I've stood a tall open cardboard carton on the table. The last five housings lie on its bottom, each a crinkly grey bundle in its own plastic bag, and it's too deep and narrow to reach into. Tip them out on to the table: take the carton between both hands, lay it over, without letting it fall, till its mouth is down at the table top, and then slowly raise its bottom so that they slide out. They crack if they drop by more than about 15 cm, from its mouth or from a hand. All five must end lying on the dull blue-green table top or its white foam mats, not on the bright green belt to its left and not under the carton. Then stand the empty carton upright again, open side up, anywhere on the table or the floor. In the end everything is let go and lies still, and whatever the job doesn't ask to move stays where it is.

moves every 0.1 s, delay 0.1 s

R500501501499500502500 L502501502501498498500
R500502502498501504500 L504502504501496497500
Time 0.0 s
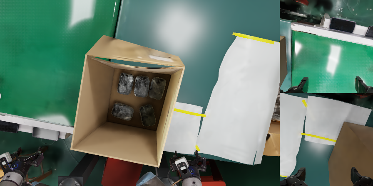C593 R547775170501588547400501499088 L366779172498589546400498499088

R501504504496501507500 L507504507503493494500
R502505506494502510500 L510506510504490491500
R502506507493502512500 L513508513504488489500
R502507508492503514500 L515509515505486487500
R502507508492503515500 L516510516504485486500
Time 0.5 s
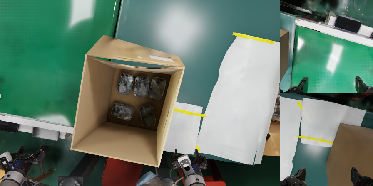C593 R547776171493590542400492501088 L369780175501587549401506490088

R501508509491503516500 L516510516504485486500
R501508509491503516500 L516510516504486485500
R501508509491503516500 L516510517504486485500
R501508509491503516500 L516510517504486485500
R501507509491504516500 L516510517504487485500
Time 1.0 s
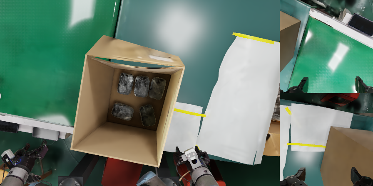C593 R547779173479592534403476505088 L374783180506585553406522476088

R501507509491504516500 L515510517504487484500
R501507510491504516500 L516510517503487484500
R501508510491504516500 L515510517503488484500
R501508510491504516500 L515510517503488484500
R500508510491504516500 L515510517503489484500
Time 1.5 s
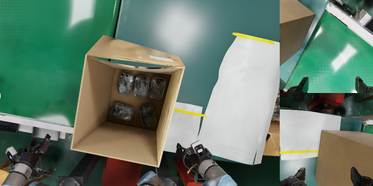C593 R547781176465590527409461512088 L378786185513581557415538465088

R500508510491504516500 L515511516503489485500
R500507510491504517500 L515511516502490485500
R500507510491504517500 L515511517502491485500
R500507510491504517500 L515510517502491485500
R500507510491504516500 L515510517502492484500
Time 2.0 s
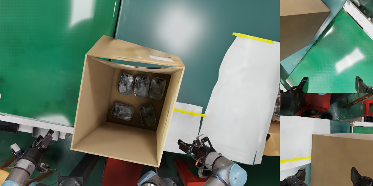C593 R547784179451585521418447520088 L383789190519577561426552457088

R500508510491504516500 L515510517502492484500
R500508510490504516500 L515510517502493484500
R499508510490504516500 L515510517502493485500
R499507510490504516500 L515510517501494485500
R499507510490504516500 L515510517501494486500
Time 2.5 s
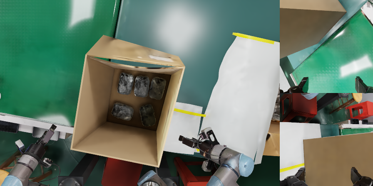C593 R547786182438577515428436529088 L388792195526572564439564453088

R499507510490504516500 L515510516501494486500
R499507510490504516500 L515510516501495486500
R499508510490505515500 L515511516501495486500
R499508510490505515500 L515511516501496486500
R498508511490505515500 L515511517501497486500
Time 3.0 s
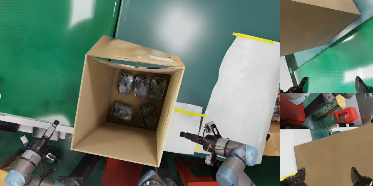C593 R546788185426567510441429538088 L392794200533567566452572451088

R498508511489505515500 L515510517502497486500
R498507511489505515500 L515510517502498486500
R498507511489504515500 L515510516502498487500
R498507511489504515500 L515510516501499487500
R498507511489504515500 L515510516501499488500
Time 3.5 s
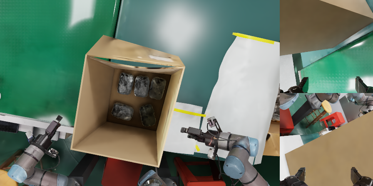C593 R545791188417555507455425549088 L397797205541561568464579451088

R497508511489504515500 L515510516501499488500
R497508511489505515500 L515510516501500488500
R497508511489505515500 L516510516501500488500
R497508511488505514500 L516510516501501489500
R497507511488505514500 L516510516502501489500
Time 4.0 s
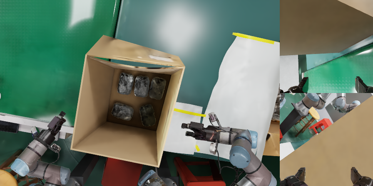C593 R545793191409542506469426559088 L402800209548554569474584452088

R497507511488504514500 L516510516502501489500
R497507511488504514500 L515510516502502489500
R496508511488504514500 L515510516502502490500
R496508511488504514500 L515510516502503490500
R496508511488504513500 L516509516502503491500
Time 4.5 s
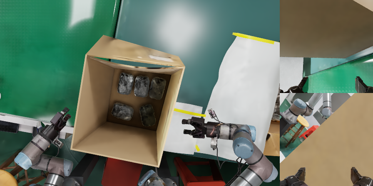C593 R543795194404529506483430569088 L407803214555548569483587454088

R496508511488504513500 L516509516502503491500
R496508511488504513500 L516509516502503491500
R496507511487504513500 L516509516502504491500
R496507511487504513500 L517509516502504492500
R496507511487504513500 L517509515503504492500
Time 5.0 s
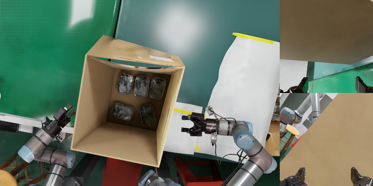C593 R542797197402516507495438578088 L411806219561541568489589456088

R496508511487504512500 L517509515503505492500
R495508511487504512500 L517508515503505493500
R495508511487504512500 L517508515503505493500
R495508511487504512500 L517508515503505493500
R495508511487504512500 L517509515503506493500
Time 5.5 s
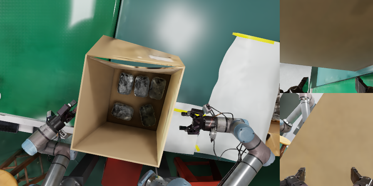C593 R541800200401505510506449586088 L417808223567534566494591459088

R495508511487504512500 L517509515503506494500
R494508511486503512500 L517509515504506494500
R494508511486503511500 L517509515504506494500
R494508511486503511500 L517509515504506495500
R494509511486503511500 L517508515504507495500
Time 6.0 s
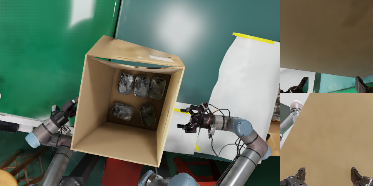C593 R539802204401494513515462591088 L422811227573527562498593463088

R496507508490502508500 L513506511503505496500
R496507508490502508500 L513506511503505497500
R496506507490502508500 L512506510503505497500
R496505507491502507500 L511506509503504497500
R496505507491502507500 L511506509503504497500
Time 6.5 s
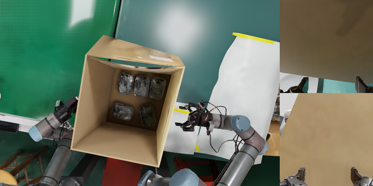C593 R538804206402487517520474595088 L426813231578522559499594466088

R496505507492501506500 L511506508503504497500
R496505506492501506500 L511505508503505498500
R497505505493501505500 L510504506502504498500
R497504505494501505500 L509504506502504499500
R497504505494501504500 L509504506502503499500
